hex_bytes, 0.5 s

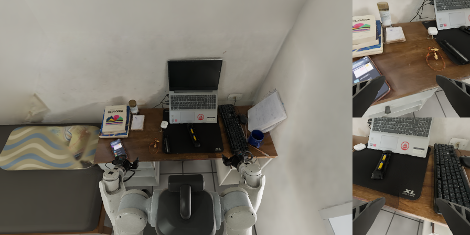R 323 1109 482, -25 60 76, 95 1 31, 82. L -284 1118 464, 19 61 77, 97 -2 -23, 82. Camera 1239, 0 83 56, 100 0 0

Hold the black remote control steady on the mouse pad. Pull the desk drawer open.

9767448FB8608E7785000800800800800800800000
